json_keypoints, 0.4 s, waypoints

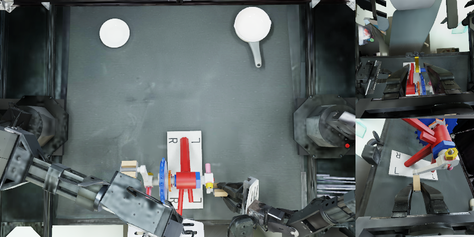R -187 -123 77, 27 77 -58, 90 1 43, 15. L -264 22 236, -50 -2 -87, -2 100 -2, 39. Camera -21 -3 832, 6 1 -100, 0 -100 -1
{"right": {"points": [-219.7, -215.3, 146.5, -203.1, -123.5, 69.1, -171.4, -123.2, 84.2]}, "left": {"points": [-204.4, 24.7, 339.9, -264.8, 51.5, 235.4, -263.7, -8.0, 236.4]}}

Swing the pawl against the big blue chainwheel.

{"right": {"points": [-219.7, -215.5, 146.5, -203.1, -123.5, 69.3, -171.7, -123.2, 84.2]}, "left": {"points": [-212.8, 25.4, 325.0, -273.0, 52.6, 220.4, -271.4, -6.9, 221.0]}}
